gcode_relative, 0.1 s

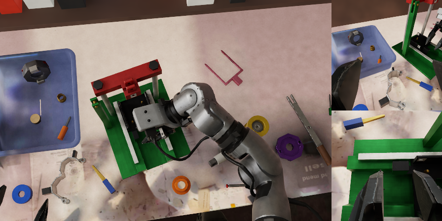R 294 57 64, -21 68 -71, 96 27 -2, 32. L 163 279 200, 89 -37 -26, -37 -93 2, 80. Camera 107 22 899, 27 -3 -96, -9 -100 0

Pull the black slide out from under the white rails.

T1 G91 G1 X-0.1 Y0.9 Z-2.0 A0.0 B0.0 C0.0 S31.6
